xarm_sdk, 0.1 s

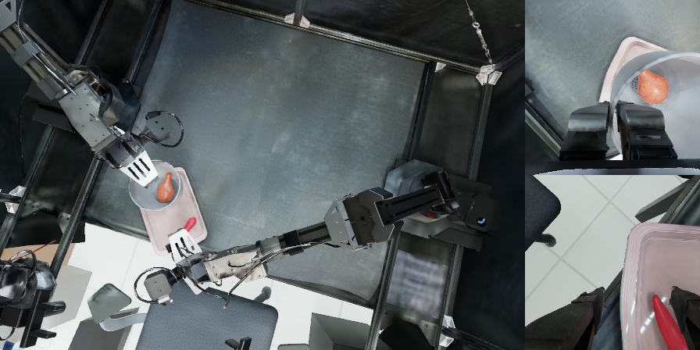R -329 118 71, -11 56 -82, 73 61 32, 42. L -148 253 126, -1 -2 -100, -51 -86 2, 5. Camera -234 -83 960, 18 5 -98, 28 -96 0
right.set_servo_cartesian([-328.8, 117.6, 71.0, 158.8, -28.4, 140.3])
right.set_gripper_position(535)
left.set_servo_cartesian([-148.3, 253.0, 126.2, 178.9, 0.0, -31.0])
left.set_gripper_position(60)

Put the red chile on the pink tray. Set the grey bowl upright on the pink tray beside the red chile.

right.set_servo_cartesian([-327.8, 119.9, 71.7, 157.2, -28.9, 140.5])
right.set_gripper_position(540)
left.set_servo_cartesian([-169.0, 240.5, 105.4, 178.2, 0.0, -31.8])
left.set_gripper_position(0)
